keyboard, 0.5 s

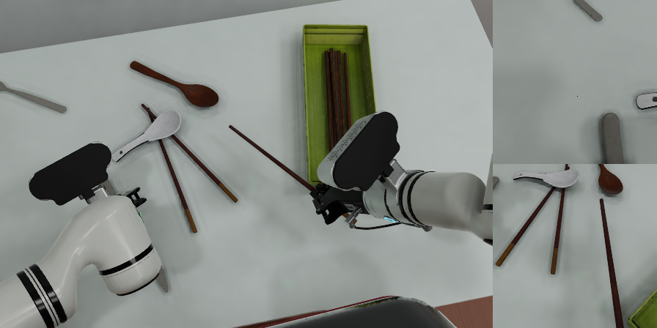R 107 694 241, -38 87 32, 65 0 76, 6. L -208 766 248, -27 86 42, 84 0 54, 15. Camera 781, 0 92 38, 100 0 0

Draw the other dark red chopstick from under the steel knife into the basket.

R> d14 f1 w48 e20 x6 L> x15
